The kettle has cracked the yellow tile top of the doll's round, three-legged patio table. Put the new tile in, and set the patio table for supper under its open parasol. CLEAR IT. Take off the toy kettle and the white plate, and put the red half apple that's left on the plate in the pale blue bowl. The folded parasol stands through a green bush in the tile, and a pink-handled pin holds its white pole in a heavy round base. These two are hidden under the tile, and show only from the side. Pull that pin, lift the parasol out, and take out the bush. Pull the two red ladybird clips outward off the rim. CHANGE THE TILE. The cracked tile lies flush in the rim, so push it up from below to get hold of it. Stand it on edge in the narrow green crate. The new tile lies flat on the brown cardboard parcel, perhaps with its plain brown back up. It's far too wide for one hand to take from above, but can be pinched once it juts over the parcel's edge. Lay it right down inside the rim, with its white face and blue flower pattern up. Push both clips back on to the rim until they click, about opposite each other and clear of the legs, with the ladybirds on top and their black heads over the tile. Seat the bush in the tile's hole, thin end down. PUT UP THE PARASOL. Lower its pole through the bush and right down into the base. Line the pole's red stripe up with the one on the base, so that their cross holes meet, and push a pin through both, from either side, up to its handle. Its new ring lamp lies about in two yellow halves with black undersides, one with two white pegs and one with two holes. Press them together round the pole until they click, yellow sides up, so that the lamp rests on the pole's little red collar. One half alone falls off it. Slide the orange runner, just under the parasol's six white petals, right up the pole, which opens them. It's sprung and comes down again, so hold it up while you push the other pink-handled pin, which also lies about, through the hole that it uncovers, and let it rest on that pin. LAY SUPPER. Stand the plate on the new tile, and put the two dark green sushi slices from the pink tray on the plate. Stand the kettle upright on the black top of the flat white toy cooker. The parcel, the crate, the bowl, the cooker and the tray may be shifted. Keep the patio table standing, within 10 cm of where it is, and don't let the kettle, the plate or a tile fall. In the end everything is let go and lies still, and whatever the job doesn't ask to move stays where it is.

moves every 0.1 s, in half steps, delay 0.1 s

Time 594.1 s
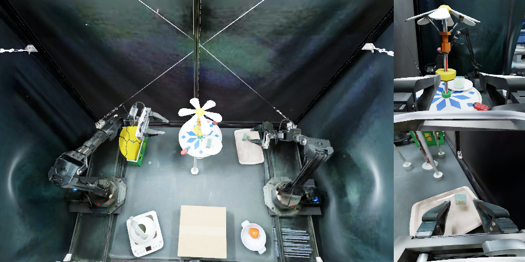C563 R582797391415547524528501596058 L472721367598492481519501598054

R491508499
R490508501
R487510501
R487512498500500500500
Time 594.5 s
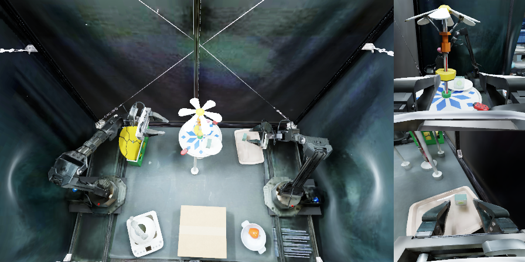C563 R581799391415547524528501596058 L472721367598492481519501598054

R487510498
R489508498
R488508497
R488510497
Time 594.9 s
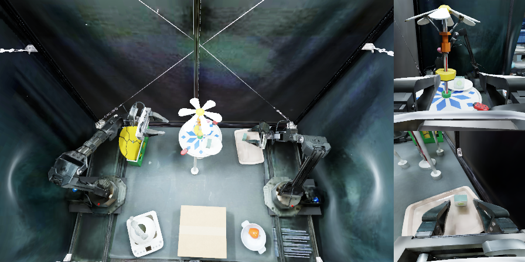C563 R579801392415547525528501596058 L472721367598492481519501598054

R488510497
R487510498
R489508498
R489510498
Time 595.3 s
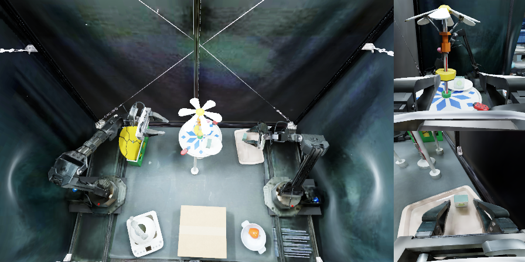C563 R578803392415547525528501596058 L472721367598492481519501598054

R490510501501500503500
R489510498
R489506498
R492504497
